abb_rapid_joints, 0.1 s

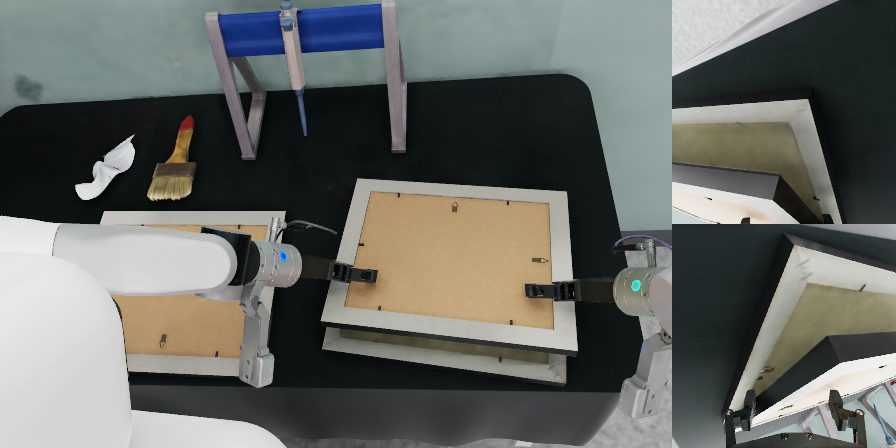R joints 97 88 -128 -95 -91 -29 -23, 375 -372 80, 38 46 -80, -28 88 38, 69. L joints -73 26 102 -100 56 -9 -40, 395 -80 78, 34 -50 -80, 37 85 -37, 69. Camera 11 -208 875, 50 17 -85, 9 -99 -14
T_ROB_R: MoveAbsJ [96.5,88.3,-128.4,-94.9,-90.6,-28.6,-23.5], vmax, fine, tool0;
T_ROB_R: g_MoveTo 69.4;
T_ROB_L: MoveAbsJ [-72.5,26.3,102.4,-99.6,56.1,-9.0,-40.3], vmax, fine, tool0;
T_ROB_L: g_MoveTo 69.4;

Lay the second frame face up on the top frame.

T_ROB_R: MoveAbsJ [94.6,90.7,-130.3,-94.0,-93.7,-16.4,-33.5], vmax, fine, tool0;
T_ROB_R: g_MoveTo 69.3;
T_ROB_L: MoveAbsJ [-70.5,30.9,104.8,-105.1,67.0,-2.8,-32.4], vmax, fine, tool0;
